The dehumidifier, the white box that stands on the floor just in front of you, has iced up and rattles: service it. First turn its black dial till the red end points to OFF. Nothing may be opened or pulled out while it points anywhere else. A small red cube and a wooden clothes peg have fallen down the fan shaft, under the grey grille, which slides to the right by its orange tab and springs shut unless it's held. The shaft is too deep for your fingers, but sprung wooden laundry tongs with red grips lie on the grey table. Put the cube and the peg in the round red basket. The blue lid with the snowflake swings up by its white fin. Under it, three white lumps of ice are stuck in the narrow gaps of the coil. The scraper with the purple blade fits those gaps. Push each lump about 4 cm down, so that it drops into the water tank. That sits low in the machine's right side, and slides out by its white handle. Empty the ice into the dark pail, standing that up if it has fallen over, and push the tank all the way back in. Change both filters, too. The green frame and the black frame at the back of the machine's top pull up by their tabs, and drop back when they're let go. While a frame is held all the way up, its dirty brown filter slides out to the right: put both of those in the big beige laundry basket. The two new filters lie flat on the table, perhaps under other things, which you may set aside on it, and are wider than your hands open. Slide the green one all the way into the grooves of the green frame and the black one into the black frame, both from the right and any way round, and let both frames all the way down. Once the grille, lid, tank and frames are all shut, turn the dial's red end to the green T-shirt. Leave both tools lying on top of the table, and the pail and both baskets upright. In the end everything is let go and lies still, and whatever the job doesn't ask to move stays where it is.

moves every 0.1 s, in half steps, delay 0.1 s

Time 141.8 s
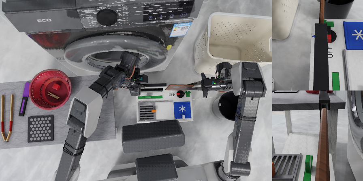C580 R563752298409542497496500600006 L509735297551586503503501400009

R571450543493522493495 L498600498
R568450565491536491495 L498616498
R557456578489546489495 L498616498
R551454577494548485495 L498612498
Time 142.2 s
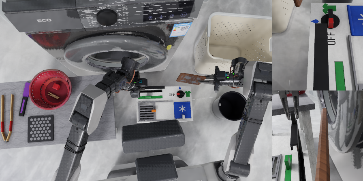C580 R576744308412546512518509598006 L509752297551586503503501400009

R553454577494548483495 L500608498
R564450587492558481495 L500592498
R572452596486566480495 L500574498
R578450599487570478495 L500552498
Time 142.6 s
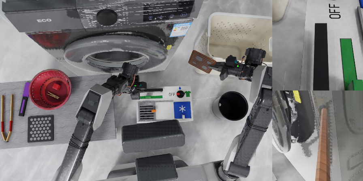C580 R588737325429559539557516580006 L509769297551586502503501400009

R584454603485576476495 L500540500
R586458598483578476495 L500526500500500500526
R587464594483578478495 L500516500500500498526
R578474583482572480495 L502508502502500498519
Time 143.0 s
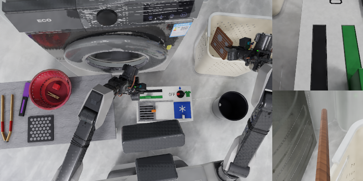C580 R607729344471576559594512532006 L509775296550586501503500400023

R569486573482566482495 L501504506
R553520557486550486495 L505476507
R540544551489536491495 L505450507
R520588531490520497495 L482416500504500501500
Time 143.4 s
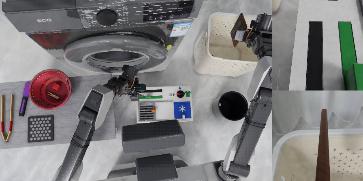C580 R621726357506583556599502487006 L508774296550587501503499400034

R507616523496504499495 L461398489504500502500
R500630512 L428400477503498506506
R502628512 L405410468503498510506
R500624514 L390422464502498512508
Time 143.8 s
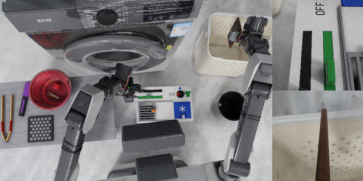C580 R623745362509584554598501482006 L498757291546589500502499400038

R502622516 L390422464502498512505
R500618514 L390424462502496512507
R500614512 L390424462503496510505
R501590508 L388426461503496510507
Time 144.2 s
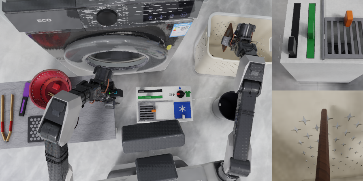C580 R624766366509584553598501482006 L476743282538593501503499400047

R499568504 L386428461502496512505
R500538500 L386432461502496514507
R498514504 L386434461502496514505
R498500504 L384438461504496513507
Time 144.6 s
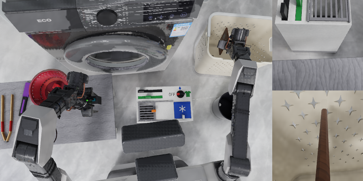C580 R624778366509585552598501482006 L453729273529596500503499400056

R498498504 L382440461504494513505
L380444458502494514507
L380446460502494514505
L378450460502494514507
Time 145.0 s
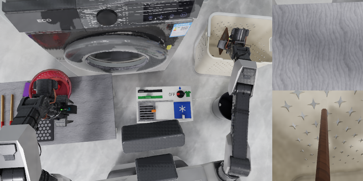C580 R624778366509585552598501482006 L430718263519598499503499400065

L376452462504494515505
L374456460504492517507
L374458460504492517505
L386462463502492514506
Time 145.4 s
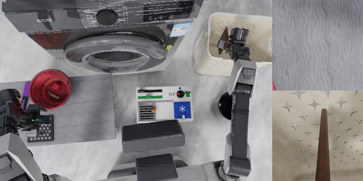C580 R624778367509585552598500482006 L406709253509600499503499400073

L395468466502492514500
L418478475501494510500
L438484484501494508500
L464494495503496504500
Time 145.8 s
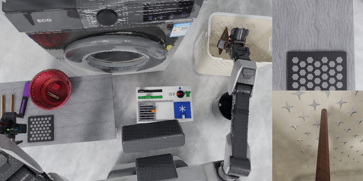C580 R624778367509585552598500482006 L389703246501600499506499400078

L484500502
L493502505
L493502505
L493502505
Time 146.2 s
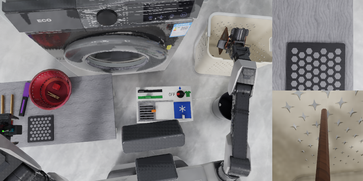C580 R624778367509585552598500482006 L386702245500600500508500400078

L495502505
L496500503
hold
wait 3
R500500500500502500527 L490526501
